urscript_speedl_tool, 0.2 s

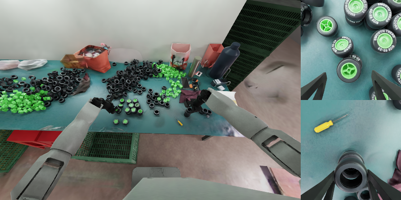R 326 773 413, -26 97 -5, -18 0 98, 50. L -300 784 441, 30 89 34, 74 0 -67, 72. Base. Head 0 56. Camera 867, 0 83 55, 100 0 0

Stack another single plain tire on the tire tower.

speedl(in_tool([0.000, -0.004, 0.004, 0.00, 0.00, 0.00]), a=5) # right
rq_move(211) # right
speedl(in_tool([0.000, 0.000, 0.000, 0.00, 0.00, 0.00]), a=5) # left
rq_move(52) # left
set_base([0.000, 0.000, 0.00])
set_head([0.00, 0.00])
